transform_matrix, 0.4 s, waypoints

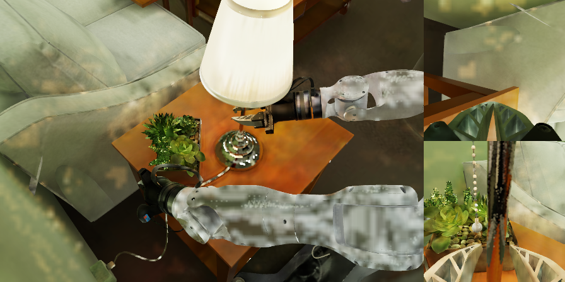R 614 165 177, 69 65 -31, 69 -72 1, 35. L 664 473 76, 80 14 -58, 57 10 81, 0. Camera 239 580 849, 43 -37 -82, -65 -76 0
right matrix: 0.217 0.690 0.691 0.614 0.225 -0.724 0.652 0.165 0.950 0.014 -0.312 0.177; gripper: 0.035
left matrix: -0.174 0.572 0.802 0.664 0.985 0.099 0.142 0.473 0.002 0.814 -0.580 0.076; gripper: 0.000

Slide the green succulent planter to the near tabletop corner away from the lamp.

right matrix: 0.216 0.690 0.691 0.613 0.224 -0.724 0.653 0.164 0.950 0.014 -0.311 0.177; gripper: 0.000
left matrix: -0.173 0.572 0.802 0.664 0.985 0.099 0.141 0.473 0.001 0.814 -0.580 0.076
